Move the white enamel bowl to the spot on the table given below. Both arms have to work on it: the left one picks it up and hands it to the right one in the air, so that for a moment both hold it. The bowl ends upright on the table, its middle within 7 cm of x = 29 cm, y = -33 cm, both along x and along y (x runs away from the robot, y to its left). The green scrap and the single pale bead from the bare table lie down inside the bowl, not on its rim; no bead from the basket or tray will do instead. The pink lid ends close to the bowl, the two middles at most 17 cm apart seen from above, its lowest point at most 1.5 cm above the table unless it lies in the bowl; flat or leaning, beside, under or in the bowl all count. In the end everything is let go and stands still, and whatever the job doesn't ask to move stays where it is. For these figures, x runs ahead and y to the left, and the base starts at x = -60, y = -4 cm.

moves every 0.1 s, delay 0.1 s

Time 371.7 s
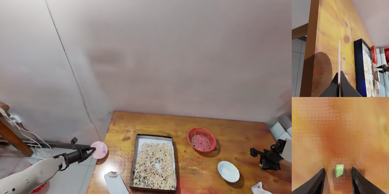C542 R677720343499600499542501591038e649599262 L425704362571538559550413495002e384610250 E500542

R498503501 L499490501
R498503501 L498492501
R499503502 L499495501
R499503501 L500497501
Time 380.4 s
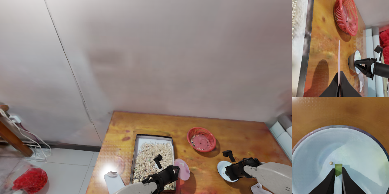C542 R617715332492597524596501527010e659599240 L546695330574540554549413498002e419640244 E500542

R500500499
hold
hold
hold
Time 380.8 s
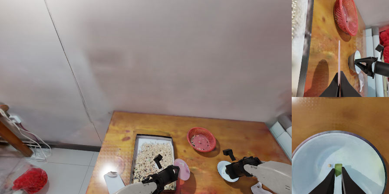C542 R617715333492597525596501527010e659599240 L545695330574540554549413498002e419640244 E500542

hold
hold
R499500500500500501514 L515501497
R500500500500500500511 L529502493
R500499500500500500507 L535500492
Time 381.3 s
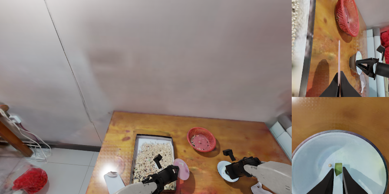C542 R617715333492597525596501527017e659599240 L546697331572541556550414499002e420640244 E500542

R500495500 L543495487499502498500
R500491500 L542495489
R502488501 L538497491e530510496
R504481500501502500500 L540496490e532511494
